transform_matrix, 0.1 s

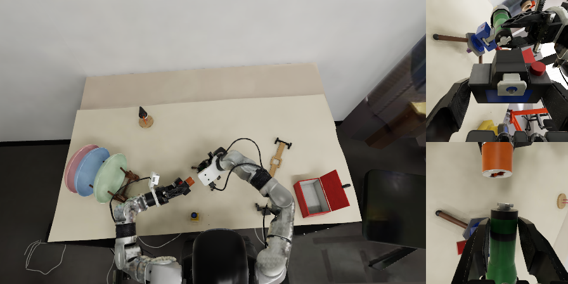R 349 38 112, 15 60 -79, 66 53 53, 30. L 282 117 108, 36 -92 -17, -38 -32 87, 72. Camera 29 24 1023, 43 -3 -90, -3 -100 1
right matrix: -0.736 0.660 0.151 0.349 0.600 0.532 0.597 0.038 0.313 0.530 -0.788 0.112; gripper: 0.030
left matrix: 0.851 -0.378 0.364 0.282 0.251 -0.316 -0.915 0.117 0.461 0.870 -0.173 0.108; gripper: 0.072

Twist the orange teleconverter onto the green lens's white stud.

right matrix: -0.733 0.664 0.145 0.348 0.602 0.535 0.593 0.038 0.316 0.522 -0.792 0.109; gripper: 0.000
left matrix: 0.851 -0.379 0.364 0.282 0.251 -0.314 -0.916 0.117 0.461 0.870 -0.172 0.108; gripper: 0.031
